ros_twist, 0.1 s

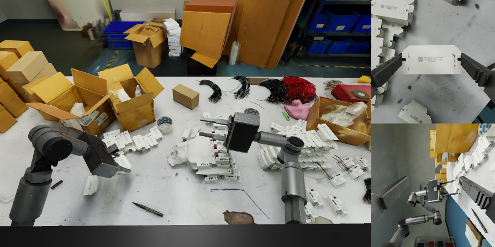R 557 -63 234, 25 97 -1, 1 -1 -100, 76. L 491 246 100, 26 -33 -91, -78 -63 0, 79. Base. Head 0 48. Camera 144 1 716, 67 0 -74, -1 -100 0

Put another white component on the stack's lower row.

right_twist: {linear: {x: 0.000, y: 0.000, z: 0.000}, angular: {x: 0.00, y: 0.00, z: 0.00}}
right_gripper: {position: 0.076}
left_twist: {linear: {x: 0.241, y: -0.114, z: 0.017}, angular: {x: -0.02, y: -0.02, z: -0.30}}
left_gripper: {position: 0.039}
cmd_vel: {linear: {x: 0.000, y: 0.000}, angular: {z: 0.00}}
head: {pan: 0.00, tilt: 0.00}
